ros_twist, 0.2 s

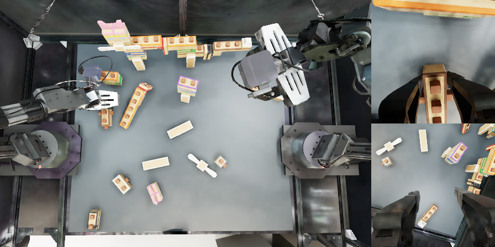R 145 -150 373, -7 39 -92, 92 39 9, 48. L 165 284 21, 17 1 -99, 5 -100 0, 31. Camera 0 0 850, 11 -2 -99, 0 -100 2

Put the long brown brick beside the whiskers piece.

right_twist: {linear: {x: 0.000, y: 0.000, z: 0.000}, angular: {x: 0.00, y: 0.00, z: 0.00}}
right_gripper: {position: 0.049}
left_twist: {linear: {x: 0.000, y: 0.000, z: 0.000}, angular: {x: 0.00, y: 0.00, z: 0.00}}
left_gripper: {position: 0.000}
